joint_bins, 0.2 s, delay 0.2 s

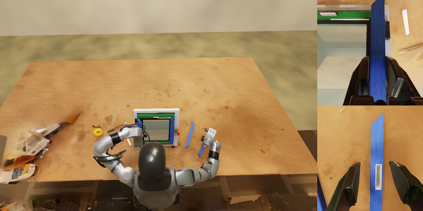R joints -27 -54 -20 15 94 73 -50, 271 -366 35, 39 -27 -88, -55 -84 2, 44. L joints -118 72 -85 -22 1 -25 -82, 263 105 170, 33 3 -94, -2 100 2, 22. Camera -81 -14 1034, 55 0 -84, 0 -100 0

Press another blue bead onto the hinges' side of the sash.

127 128 129 129 126 128 129 138 128 128 128 127 128 128 128 0
